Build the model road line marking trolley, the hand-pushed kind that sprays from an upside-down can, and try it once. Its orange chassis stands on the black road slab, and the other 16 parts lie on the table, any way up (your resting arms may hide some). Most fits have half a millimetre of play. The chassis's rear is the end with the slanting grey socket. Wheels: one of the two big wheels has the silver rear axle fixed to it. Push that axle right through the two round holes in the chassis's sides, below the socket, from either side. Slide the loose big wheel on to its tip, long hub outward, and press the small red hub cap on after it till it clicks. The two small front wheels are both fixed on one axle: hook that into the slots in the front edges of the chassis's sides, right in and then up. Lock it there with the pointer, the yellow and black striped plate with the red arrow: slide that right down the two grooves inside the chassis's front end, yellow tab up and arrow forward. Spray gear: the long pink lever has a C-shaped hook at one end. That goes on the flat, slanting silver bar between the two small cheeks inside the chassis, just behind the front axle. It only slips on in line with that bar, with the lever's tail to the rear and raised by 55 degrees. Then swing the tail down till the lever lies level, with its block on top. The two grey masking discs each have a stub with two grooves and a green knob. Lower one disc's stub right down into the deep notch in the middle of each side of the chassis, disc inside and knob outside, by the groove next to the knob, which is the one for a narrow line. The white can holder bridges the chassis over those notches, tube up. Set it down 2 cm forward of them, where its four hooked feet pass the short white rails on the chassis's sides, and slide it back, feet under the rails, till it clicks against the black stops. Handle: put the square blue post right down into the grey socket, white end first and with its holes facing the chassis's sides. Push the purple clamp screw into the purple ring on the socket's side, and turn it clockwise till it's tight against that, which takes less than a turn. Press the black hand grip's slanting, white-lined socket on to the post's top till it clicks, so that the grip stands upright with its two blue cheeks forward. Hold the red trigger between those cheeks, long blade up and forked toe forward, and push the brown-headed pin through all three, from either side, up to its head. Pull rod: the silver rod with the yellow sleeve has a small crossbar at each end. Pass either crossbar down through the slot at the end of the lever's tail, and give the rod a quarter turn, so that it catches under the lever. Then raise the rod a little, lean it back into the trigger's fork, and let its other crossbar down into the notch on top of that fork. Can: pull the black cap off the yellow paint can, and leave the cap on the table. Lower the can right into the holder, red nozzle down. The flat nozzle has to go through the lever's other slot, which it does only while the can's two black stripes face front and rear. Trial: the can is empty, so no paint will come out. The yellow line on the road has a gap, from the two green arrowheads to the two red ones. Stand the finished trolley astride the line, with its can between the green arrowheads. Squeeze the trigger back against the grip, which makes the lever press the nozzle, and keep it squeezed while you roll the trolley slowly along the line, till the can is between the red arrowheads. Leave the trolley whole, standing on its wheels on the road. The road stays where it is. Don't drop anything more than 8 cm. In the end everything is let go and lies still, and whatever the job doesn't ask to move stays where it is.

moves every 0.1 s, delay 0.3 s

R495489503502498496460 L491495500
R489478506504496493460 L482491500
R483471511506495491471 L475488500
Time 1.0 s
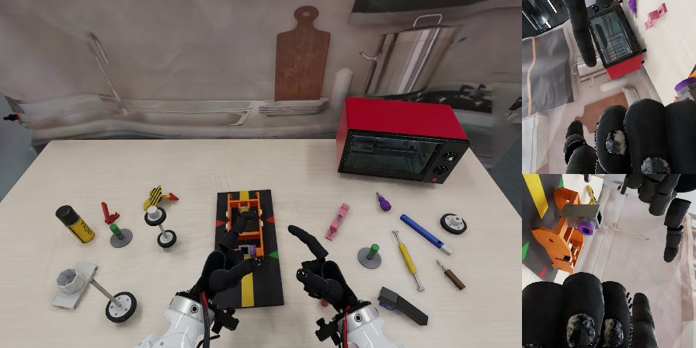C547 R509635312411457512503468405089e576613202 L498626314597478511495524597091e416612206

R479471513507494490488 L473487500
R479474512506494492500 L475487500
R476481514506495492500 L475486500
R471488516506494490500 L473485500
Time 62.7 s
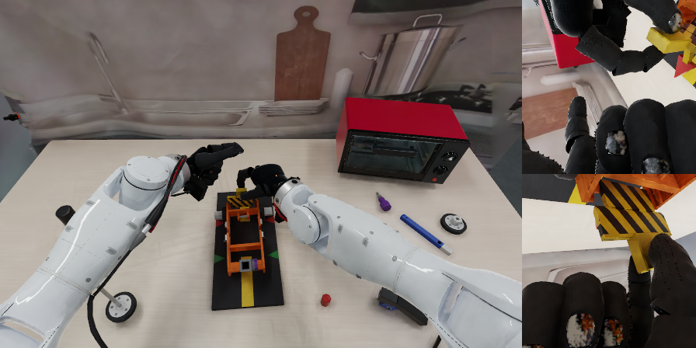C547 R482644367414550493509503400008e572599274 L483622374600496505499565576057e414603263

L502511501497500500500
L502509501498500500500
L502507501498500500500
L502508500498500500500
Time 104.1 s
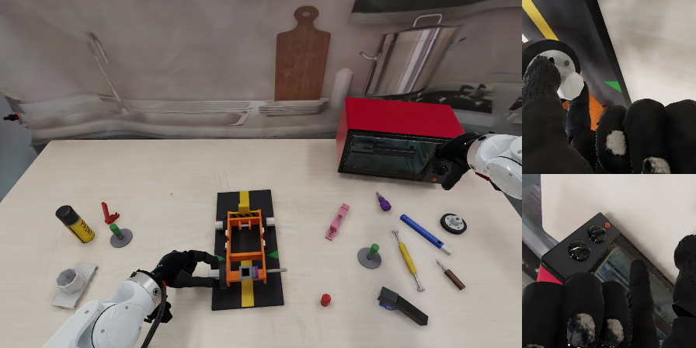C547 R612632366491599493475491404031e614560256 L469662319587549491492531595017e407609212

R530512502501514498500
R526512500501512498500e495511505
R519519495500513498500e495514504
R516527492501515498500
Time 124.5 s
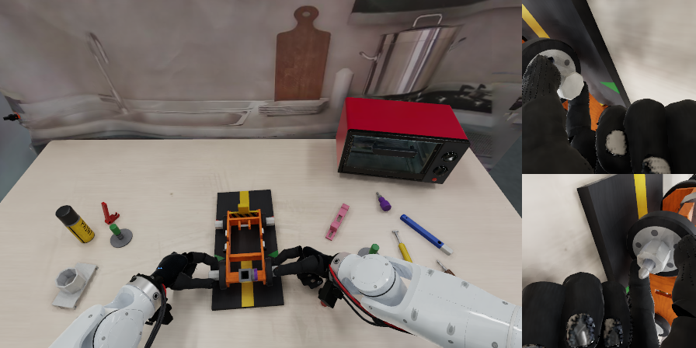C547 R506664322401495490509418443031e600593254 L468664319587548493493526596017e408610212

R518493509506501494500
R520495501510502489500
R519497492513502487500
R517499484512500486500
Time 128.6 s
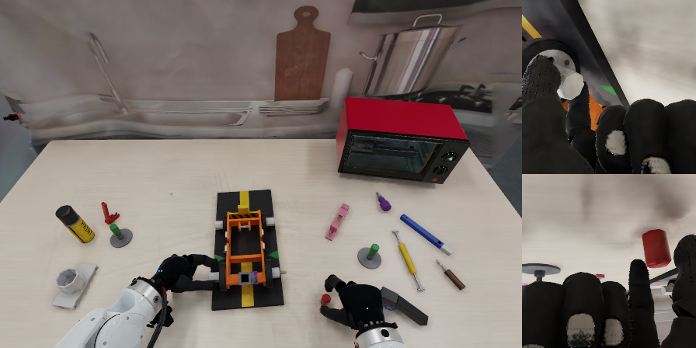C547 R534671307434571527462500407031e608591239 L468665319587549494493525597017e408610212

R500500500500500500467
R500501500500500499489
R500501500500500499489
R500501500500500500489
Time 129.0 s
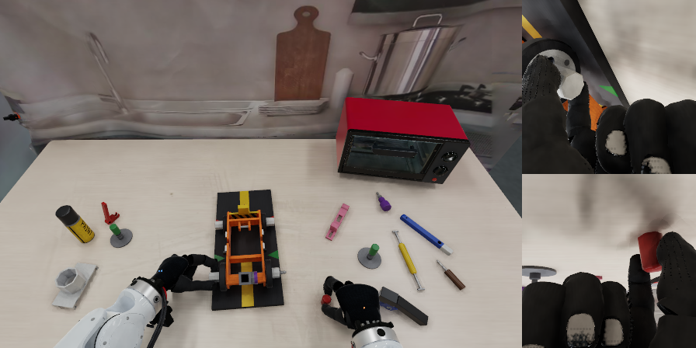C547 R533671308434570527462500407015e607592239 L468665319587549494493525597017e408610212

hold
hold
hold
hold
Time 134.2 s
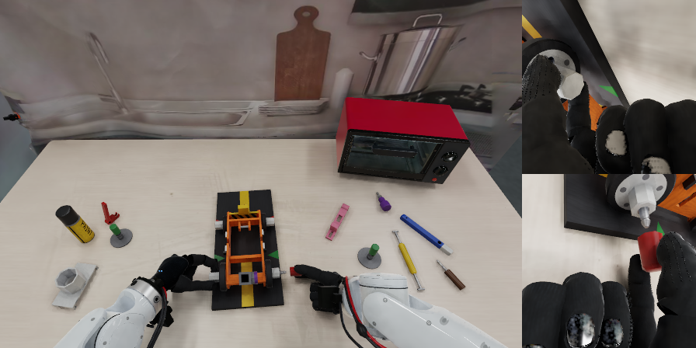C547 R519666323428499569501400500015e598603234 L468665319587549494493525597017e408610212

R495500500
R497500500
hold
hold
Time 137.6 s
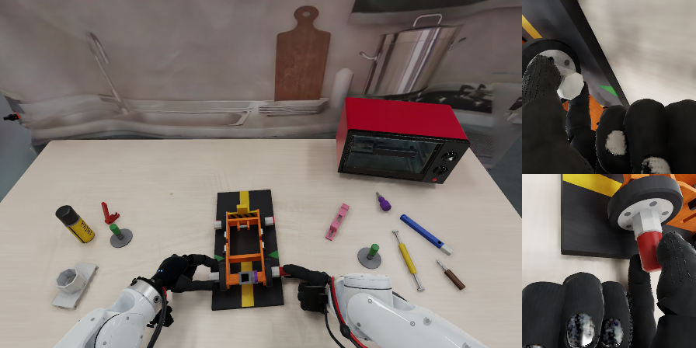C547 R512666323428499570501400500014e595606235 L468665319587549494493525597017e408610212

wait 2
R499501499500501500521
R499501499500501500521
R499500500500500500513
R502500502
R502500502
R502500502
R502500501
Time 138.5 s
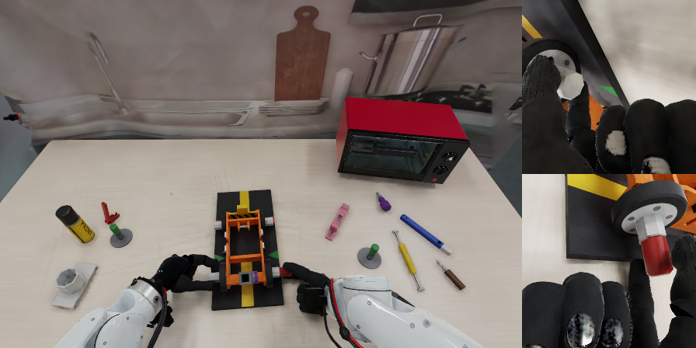C547 R511666322428499569502400500029e595606235 L468665319587548494493525597017e408610212

R505500498
R507500495
R508500492
R508499492
R511499493502498497500
R513498494503497494500
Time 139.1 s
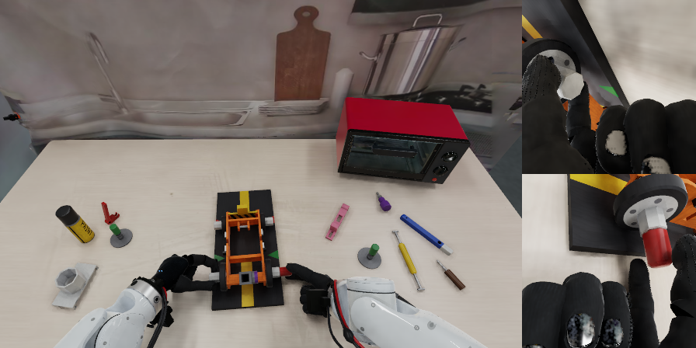C547 R514666320428499570501400500029e597604234 L468665319587548494493525597017e408610212

R513498502506495490495
R510498508508493486495
R510496513508492485500
R509496514508492485500
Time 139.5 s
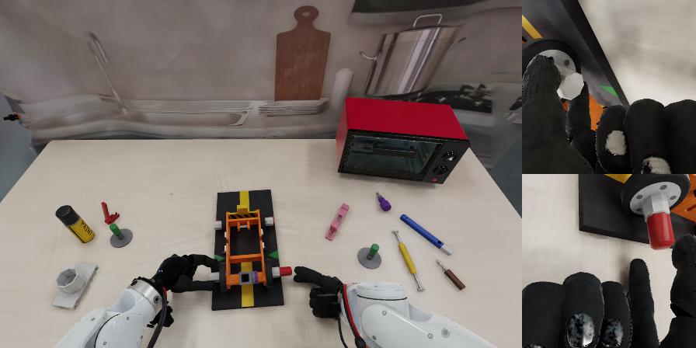C547 R519666319426501568494400496029e600601233 L468665319587548494493525597017e408610212

R510496515508492485500
R510497515508492485500
R511497515509493485500
R510498514508493485500
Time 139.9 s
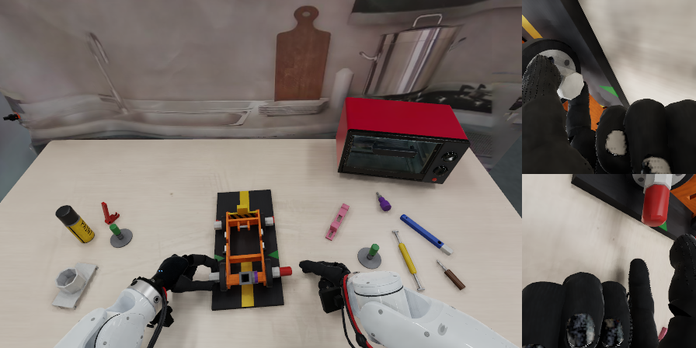C547 R523665324420511560474405482028e601600237 L468665319587548494493525597017e408610212

R510498514508492484500
R510497515509492484500
R510498515508492485500
R510498514508493485500
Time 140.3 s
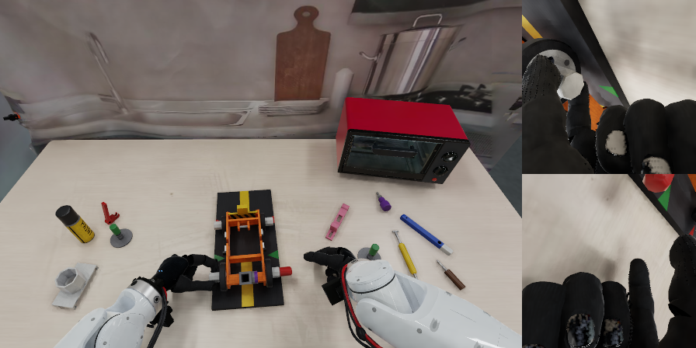C547 R527664330418522552457416467028e601598241 L468665319587548494493525597017e408610212

R511498514508493485500
R510498514508492485500
R511498514508492485500
R510499514508492485500
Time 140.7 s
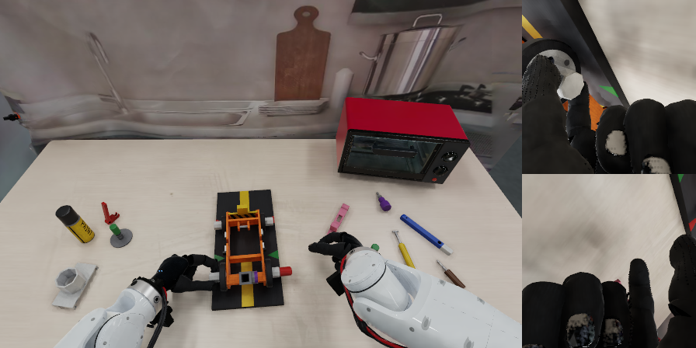C547 R532662337419534547444433452028e601596246 L468665319587549494493525597017e408610212

R510500514507493484500
R510499514507493484500
R509498514508492485500
R510499514508492485500
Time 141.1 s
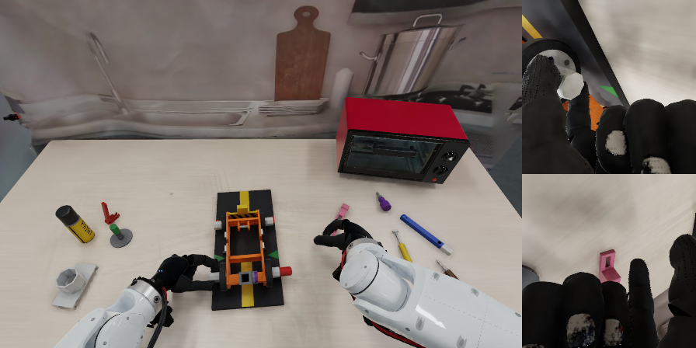C547 R536661343423547543437453438028e601594250 L468665319587549494493525597017e408610212

R510500514508492485500
R510500514508493485500
R505501508504496492500
R504502507503496493500
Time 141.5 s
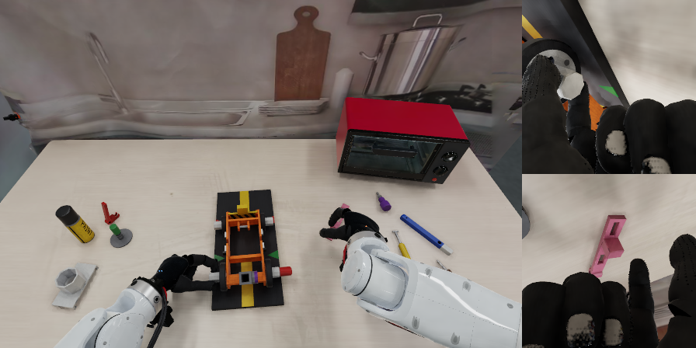C547 R541660349430558541437477426028e601592254 L468665319587549494493525597017e408610212

R505501508505495490500
R506501509505495490500
R503501505502497495500
R501503503501499497500
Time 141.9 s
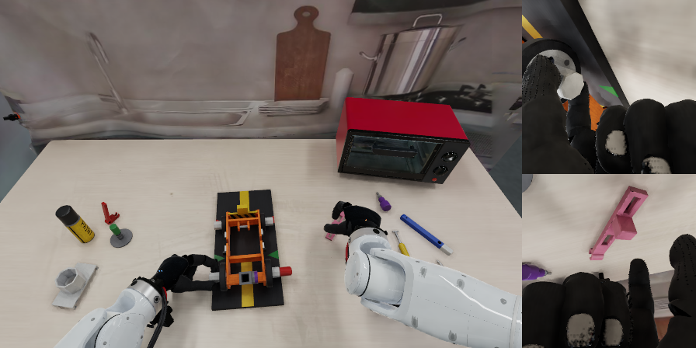C547 R544660353436565541440492420028e601590257 L468665319587549494493525597017e408610212

R501505502502498497500
R501506503502498496500
R502506504502498496500
R501505504502498496500
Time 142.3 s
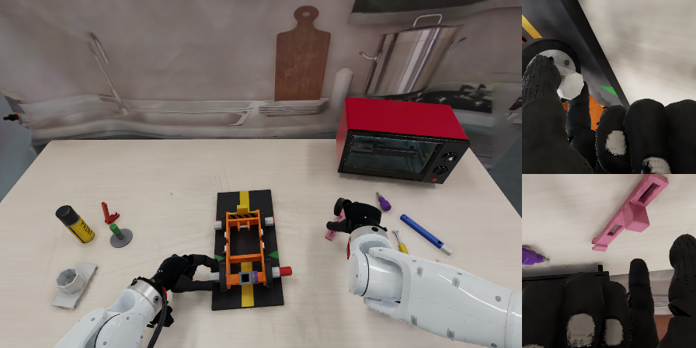C547 R545661355440568541443500418028e600590259 L468665319587549494493525597017e408610212

R502504502502499497500
hold
hold
R498502499
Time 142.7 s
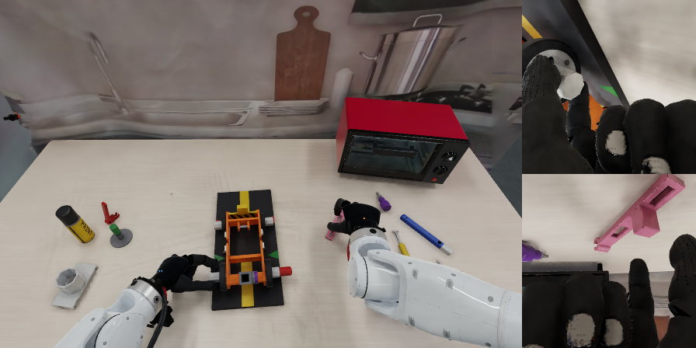C547 R546663357443570542445506416028e599591260 L468665319587549494493525597017e408610212

R498501499
hold
hold
hold
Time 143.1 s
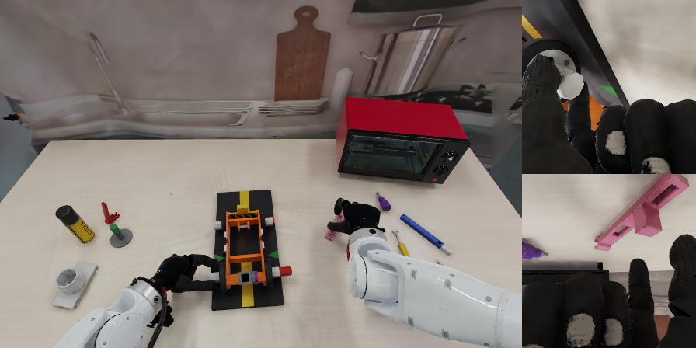C547 R546663357443570542446506416028e598591260 L468665319587549494493525597017e408610212

R499507499
R500513499
R501515499499499500500
R502508500
R501506501
R500507501
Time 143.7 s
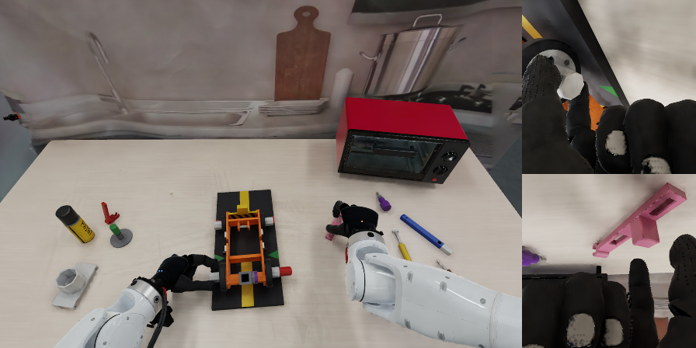C547 R546667357442570542446506416028e597592260 L468665319587549494493525597017e408610212

R500508500
R501507500
R501507501
R501508501
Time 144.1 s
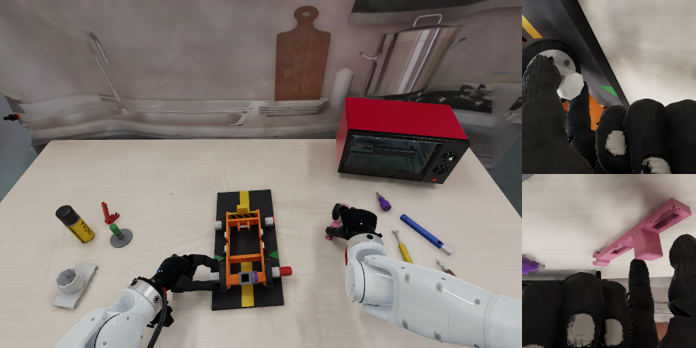C547 R546669357442570541447506416028e596593260 L468665319587549494493525597017e408610212

R501505500
R501502500500501500474
R500500501500500500474
R501504498498500500492
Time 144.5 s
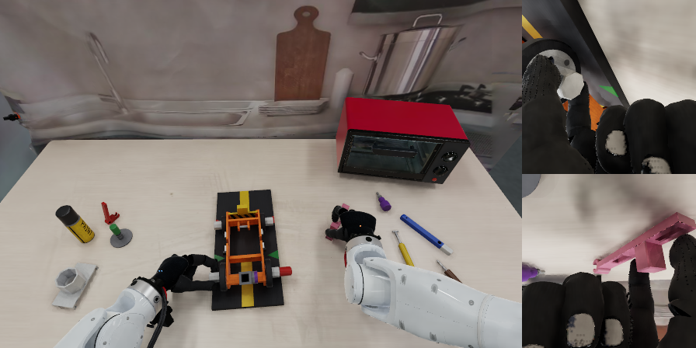C547 R546672357442570541447506416028e595595261 L468665319587549494493525597017e408610212

R501504498499500500492
R501503498499500500492
R501503498
R501503498
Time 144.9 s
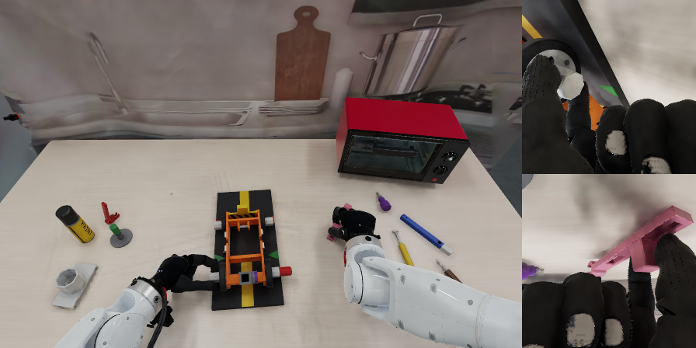C547 R546671358442570542447507416011e594595261 L468665319587549494493525597017e408610212

R501503498
R501503498
R501503498
R501503498
R501503498
R501503498
R501503498
R501503498
R501503498
R501502498
R501502498
R500490498498500500492
R500478498496499501492
R495459502493495503492
R490444505490492504492
R488435506489491504492
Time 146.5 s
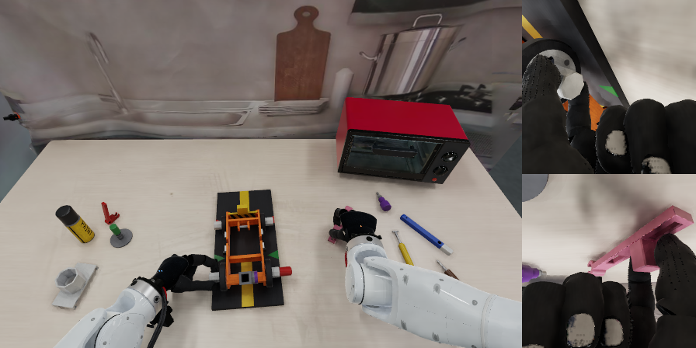C547 R547670355442572538447502415011e598590261 L468665319587549494493525597017e408610212

R487434505489490504492
R481436503489490505492
R476439501489490505492
R465448497488490505492
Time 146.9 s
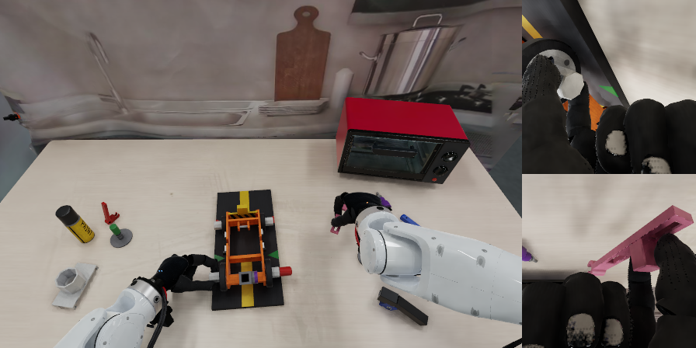C547 R544653354436575517456483412011e605578262 L468665319587549494493525597017e408610212

R459455495488490505492
R457468495490491504492e487497519
R462478497493493503492e486502518
R464485496493494504492
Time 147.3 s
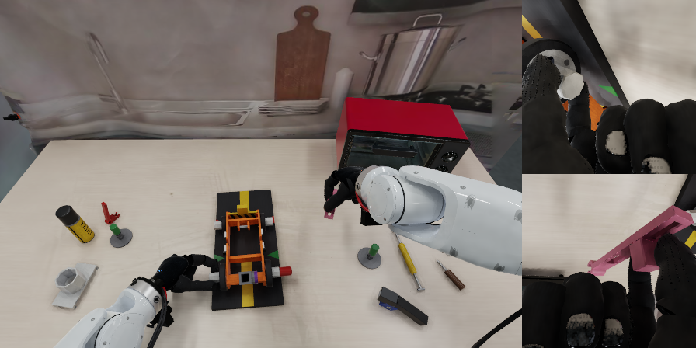C547 R533635350430571491470460413011e607568265 L468665319587549494493525597017e408610212

R465489495492494504492
R465490496492494504492
R464492496492494503492
R478492500497496502492
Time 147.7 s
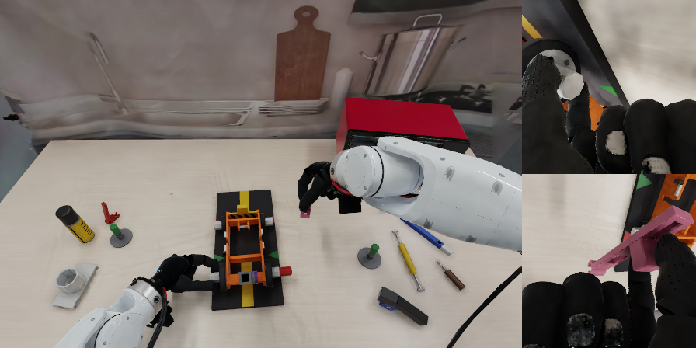C547 R518629346429565473481445419011e601567273 L468665319587549494493525597017e408610212

R478494499497496502492
R472496496493495503492
R463495493491493504492
R479495500496497502492
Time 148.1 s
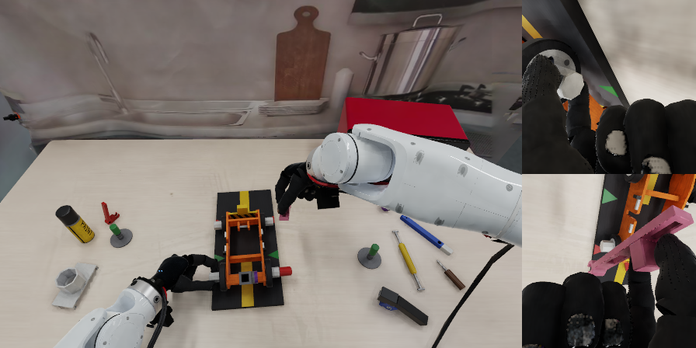C547 R506629342430559460489435424011e594568279 L468665319587549494493525597017e408610212

R480498500496497502492
R476501498494496502492
R473501496494495503492
R479500499496497502492
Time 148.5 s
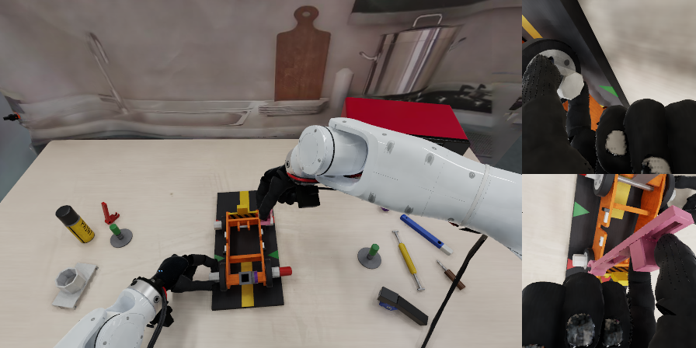C547 R495629339431550448497426433011e586569285 L468665319587549494493525597017e408610212

R487499501498498501492
R492502504499498502492
R495505508499499502492e490507502
R495506508
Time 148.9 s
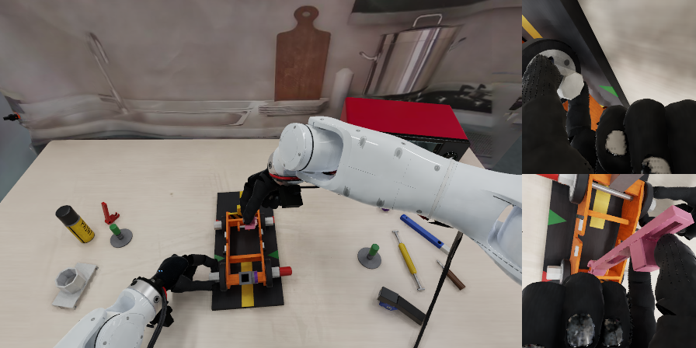C547 R487631336433544440501421439011e580570288 L468665319587549494493525597017e408610212

R495502508500500501492
R495501507
R496501507500499501492
R496502507
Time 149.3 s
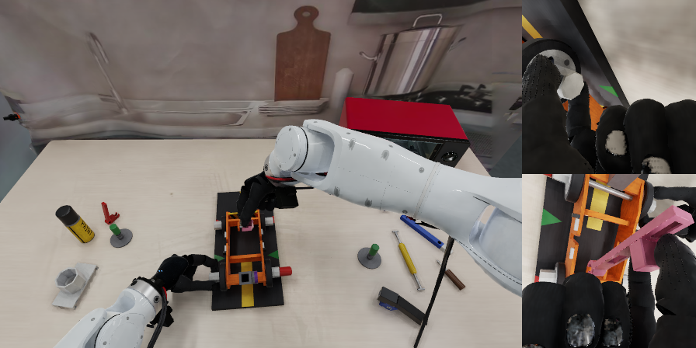C547 R485634337434542438503419442011e576572289 L468665319587549494493525597017e408610212

R496502507
R497500505
R498498504
R498497504
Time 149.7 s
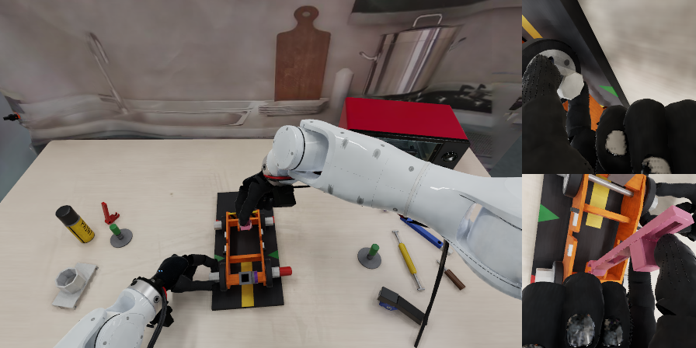C547 R484636339434540436504418443011e573573290 L468665319587549494493525597017e408610212

R498496504
R498496504
R498497503
R498497503
R499497502
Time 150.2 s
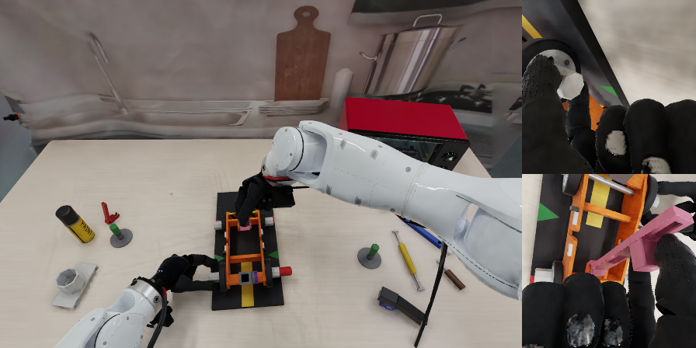C547 R484637339434541436504418443011e573573290 L468665319587549494493525597017e408610212

R500498501
hold
hold
hold
